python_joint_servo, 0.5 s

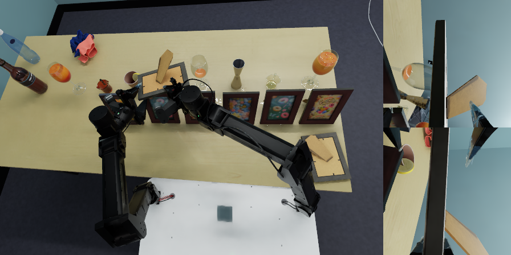R joints 57 119 106 -2 6 -81, 370 212 271, 61 75 -26, 28 10 95, 13. L joints 21 61 47 -4 42 -88, 358 306 259, 90 -37 -25, 29 8 95, 68. Camera -14 11 943, 33 14 -93, 5 -99 -13
right.servo_j([0.990, 2.073, 1.858, -0.038, 0.102, -1.418])
right.gripper.move(0.013)
left.servo_j([0.366, 1.073, 0.823, -0.065, 0.726, -1.544])
left.gripper.move(0.068)

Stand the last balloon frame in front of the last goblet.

right.gripper.move(0.000)
left.servo_j([0.355, 1.078, 0.818, -0.039, 0.709, -1.558])
left.gripper.move(0.028)
